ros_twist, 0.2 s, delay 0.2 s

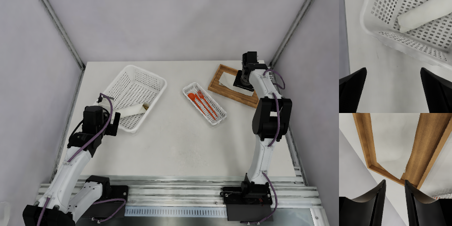R 543 -322 107, 42 -20 -89, -82 34 -46, 29. L 273 318 167, 75 14 -64, -7 -95 -30, 85. Camera -129 -3 983, 48 3 -87, 2 -100 -3

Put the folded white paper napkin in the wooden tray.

right_twist: {linear: {x: -0.225, y: 0.035, z: 0.043}, angular: {x: -0.48, y: -0.05, z: 0.71}}
right_gripper: {position: 0.030}
left_twist: {linear: {x: 0.000, y: 0.000, z: 0.000}, angular: {x: 0.00, y: 0.00, z: 0.00}}
left_gripper: {position: 0.085}
